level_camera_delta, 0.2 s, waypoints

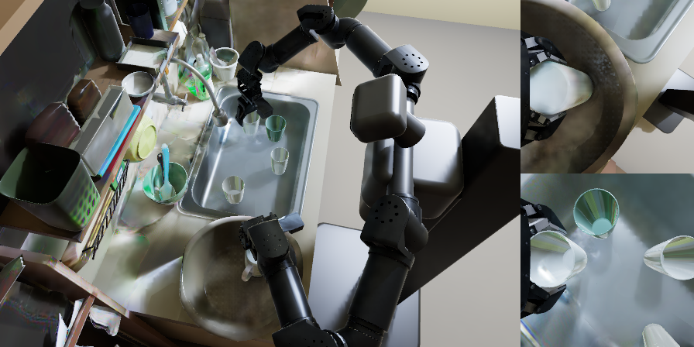R -38 1217 998, 0 100 -4, -83 -2 -56, 81. L -4 1123 393, -2 100 -2, 39 -1 -92, 77. Camera 1336, 0 85 52, 100 0 0

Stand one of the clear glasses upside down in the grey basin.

R499487493496500502482 L501510501500500500486
